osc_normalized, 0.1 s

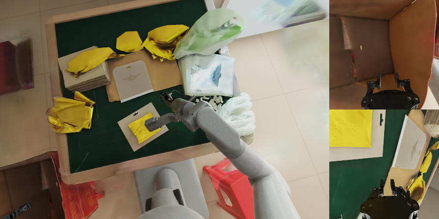R 455 -103 73, 51 30 -81, 73 36 59, 17. L 149 582 30, 13 -18 -98, 11 -98 19, 35. Camera 284 -70 703, 19 -4 -98, -24 -97 -1

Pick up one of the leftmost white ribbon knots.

[-0.042, -0.045, -0.001, -0.030, 0.067, -0.023, -0.54, -0.004, -0.031, 0.063, -0.033, -0.001, 0.006, -0.02]
